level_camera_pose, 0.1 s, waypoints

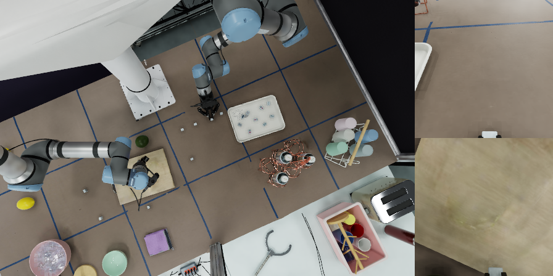R -384 1327 -16, -29 92 26, -64 1 -76, 16. L 24 1374 253, 20 71 -68, -96 0 -29, 15. Camera 1396, 0 100 9, 100 0 0
R404832246471592526436501424016 L506843313520571432404500471015

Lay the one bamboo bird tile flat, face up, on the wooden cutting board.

R425833246468576557413500451000 L506844313520571432404500472000
